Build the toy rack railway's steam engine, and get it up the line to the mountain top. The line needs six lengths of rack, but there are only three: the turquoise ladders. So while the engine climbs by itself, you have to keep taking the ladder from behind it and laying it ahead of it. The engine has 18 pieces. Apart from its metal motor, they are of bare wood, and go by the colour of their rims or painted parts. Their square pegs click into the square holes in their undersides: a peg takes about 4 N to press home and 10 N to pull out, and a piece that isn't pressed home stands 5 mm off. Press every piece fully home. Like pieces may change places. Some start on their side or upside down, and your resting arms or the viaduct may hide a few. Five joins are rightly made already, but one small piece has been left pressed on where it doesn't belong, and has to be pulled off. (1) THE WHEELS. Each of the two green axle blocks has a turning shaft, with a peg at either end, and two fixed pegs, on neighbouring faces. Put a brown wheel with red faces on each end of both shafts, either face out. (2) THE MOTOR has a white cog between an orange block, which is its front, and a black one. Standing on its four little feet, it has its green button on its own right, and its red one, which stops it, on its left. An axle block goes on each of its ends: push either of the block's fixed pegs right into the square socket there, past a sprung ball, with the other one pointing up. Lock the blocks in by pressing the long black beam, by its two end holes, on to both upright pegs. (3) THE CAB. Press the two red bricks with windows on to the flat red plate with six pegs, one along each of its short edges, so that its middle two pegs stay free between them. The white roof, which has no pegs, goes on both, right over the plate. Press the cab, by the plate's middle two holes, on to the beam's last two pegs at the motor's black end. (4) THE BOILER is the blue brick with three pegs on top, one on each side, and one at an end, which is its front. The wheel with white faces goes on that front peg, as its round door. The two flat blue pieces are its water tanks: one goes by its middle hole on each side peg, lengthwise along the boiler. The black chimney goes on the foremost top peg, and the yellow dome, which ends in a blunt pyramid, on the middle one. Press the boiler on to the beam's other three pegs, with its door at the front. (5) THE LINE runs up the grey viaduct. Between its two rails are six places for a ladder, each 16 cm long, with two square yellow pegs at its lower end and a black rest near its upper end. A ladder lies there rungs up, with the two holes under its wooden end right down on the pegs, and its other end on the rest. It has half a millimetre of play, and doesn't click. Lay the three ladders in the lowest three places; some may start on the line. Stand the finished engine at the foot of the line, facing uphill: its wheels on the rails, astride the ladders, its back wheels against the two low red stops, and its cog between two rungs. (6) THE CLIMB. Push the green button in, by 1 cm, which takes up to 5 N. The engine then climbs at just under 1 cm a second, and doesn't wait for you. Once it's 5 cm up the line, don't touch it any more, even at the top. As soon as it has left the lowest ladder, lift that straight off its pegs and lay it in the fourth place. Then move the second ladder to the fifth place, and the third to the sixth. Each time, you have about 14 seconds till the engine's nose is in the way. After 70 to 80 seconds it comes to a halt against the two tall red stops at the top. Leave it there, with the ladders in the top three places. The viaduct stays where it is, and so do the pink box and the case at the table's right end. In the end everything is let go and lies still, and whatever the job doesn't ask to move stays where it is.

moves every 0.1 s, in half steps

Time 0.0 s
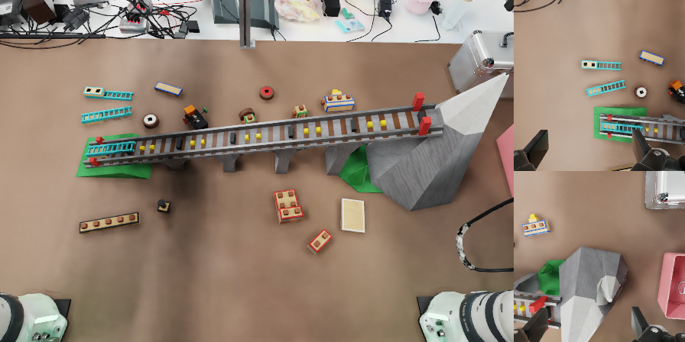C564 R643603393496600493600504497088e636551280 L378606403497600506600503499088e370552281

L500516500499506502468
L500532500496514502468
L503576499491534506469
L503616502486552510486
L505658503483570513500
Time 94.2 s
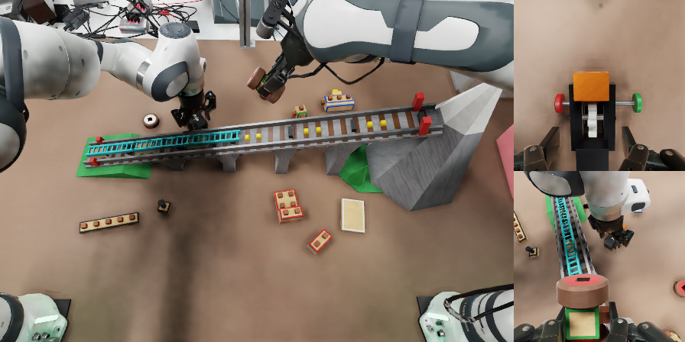C564 R511640373455589504531512594043e610554277 L460710396499600500581501559060e404584310

L503506507501498498460
L502502504500500500460
L502500501500500500460
L502500501500500500460
L500500500500500500460
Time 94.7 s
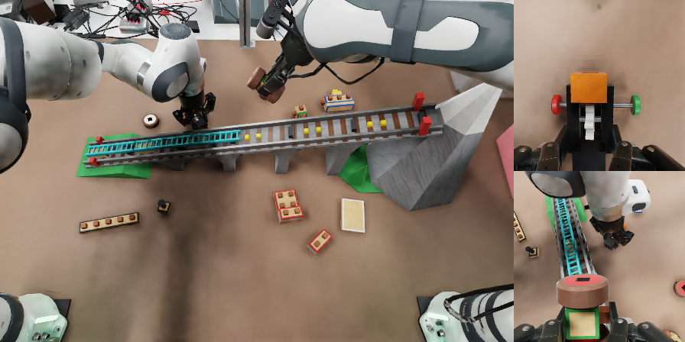C564 R511640373455589504531512594043e610554277 L461711397500600500580500560047e404584310

hold
R504488500497506501490
R512474500494510501490
R519458500480530506490
R528446501468550511490
R532444498453568516490
R530446497444578519490
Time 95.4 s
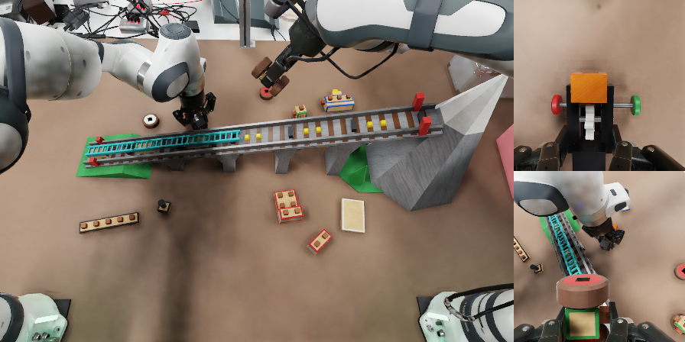C564 R513633374451587504552526581043e613553276 L461711397500600500580500560047e404584310

R526454495436584519490 L500490500
R521462492432586519490 L500480500
R517470492430586518490 L500460500
R514472492429586520490 L500438500
R512474491427584519490 L498420496502506504490
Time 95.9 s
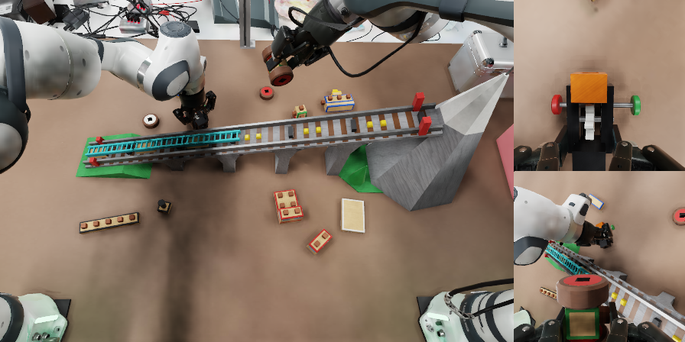C564 R516627375442581500578556527043e616552275 L461709398500600501580500559047e404584309

R512474491425584519490 L492406490505512510490
R510476492425582519490 L484398483514530523490
R509476494423580518490 L481396477522544533490
R507478493420578519490 L482392472532560543490
R507478493420578519490 L482388468538570549490
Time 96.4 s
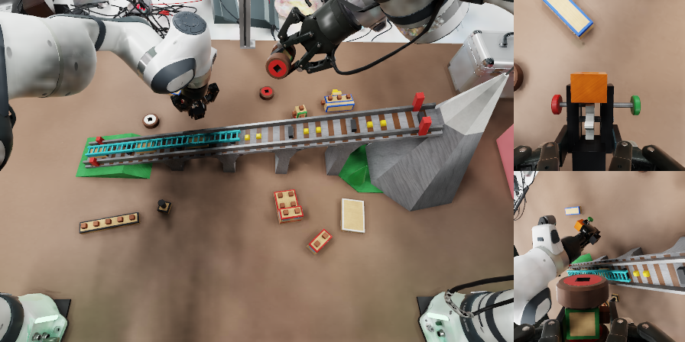C564 R517624376432574499567561458043e618551274 L460696400484597517591508540047e406577303

R504480493417576520490 L489380468542576550490
R502482492417574520490 L499374471545580549490
R500482493417574520490 L511370471544580546490
R499484494416572519490 L519366469545580544490
R494486494415570520490 L533364462546578543490
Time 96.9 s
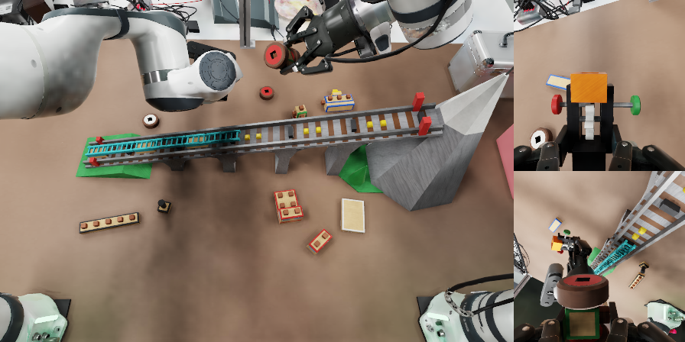C564 R517623376424565498529531410043e619551274 L465676400474578557594534496047e408567289

R492486498415570520490 L543364456548578541490
R486492501416566521490 L555364442549578539490
R482496503417564520490 L564364434549578539490
R473500502428554517490 L566370423546576536490
R467506503439546514490 L566376416545572535490
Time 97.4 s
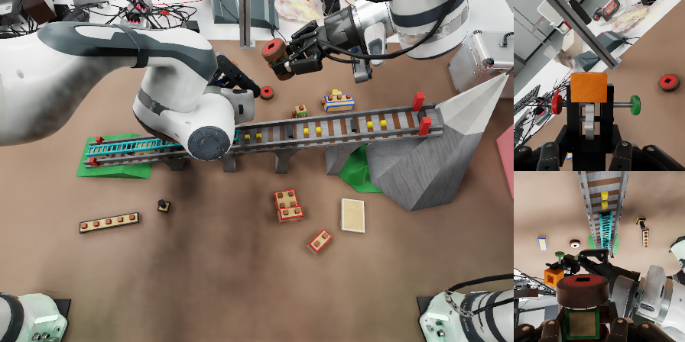C564 R515623376417556499492487401043e619550274 L480656394493550586574561471047e406559278

R460508504459532510490 L553394418539562529490
R457512504472520507490 L541408422534552525490
R466510505485512505490 L520432437523536516490
R474504508491508504490 L506446452516522512490
R479500511493506503490 L491460469509512505490
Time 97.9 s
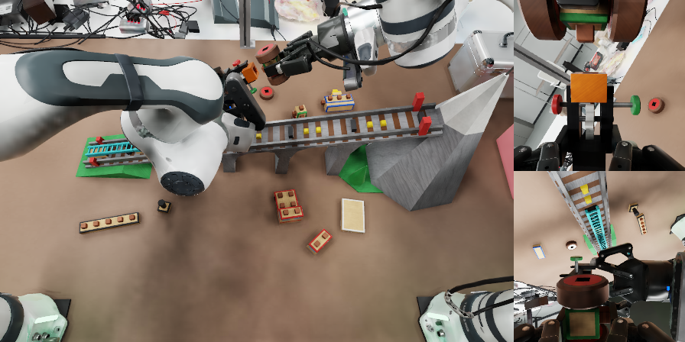C564 R512625375416554501481471406043e618551274 L492643383517532593551578464047e400554271

R482496510495504504490 L485468479505506503490
R482494510495504504490 L484470483
R482494510495504504490 L483472485
R485496509 L483472485
R488498509 L483472485
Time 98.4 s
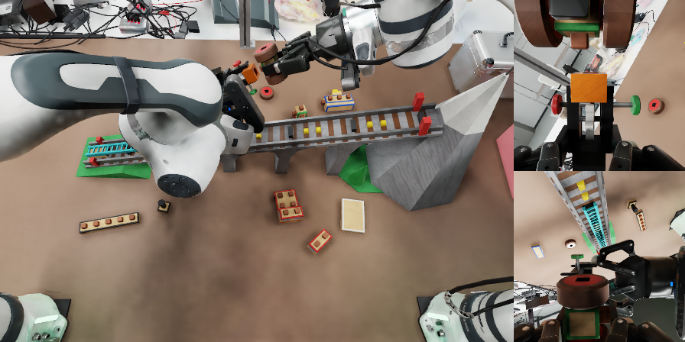C564 R510625375415552501480469407043e617551274 L492642383519531593550579464047e399554270

R492498509 L485472486
R496498507 L488478488
R500498504 L493486493
L498496496
hold
